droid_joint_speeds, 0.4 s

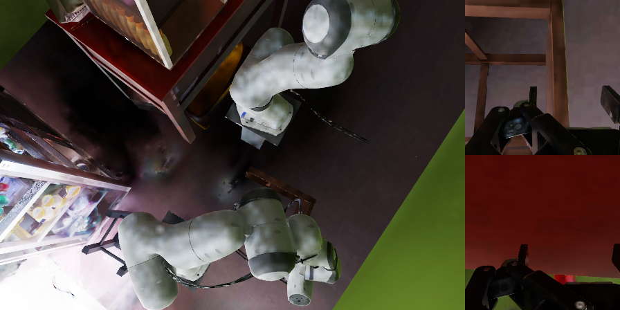R joints -2 -38 -44 -136 -6 129 -41, 357 -653 861, 50 1 -87, -1 100 0, 88. L joints -129 60 -27 -115 106 125 26, -440 31 293, 7 -59 -80, -100 -8 -2, 69. Camera -128 86 1686, 8 -14 -99, -87 -50 0

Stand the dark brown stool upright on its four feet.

[0.00, 0.00, 0.00, 0.00, 0.00, 0.00, 0.00, 0.00, 0.03, 0.28, 0.14, 0.27, 0.18, 0.09, 0.00, 0.21]
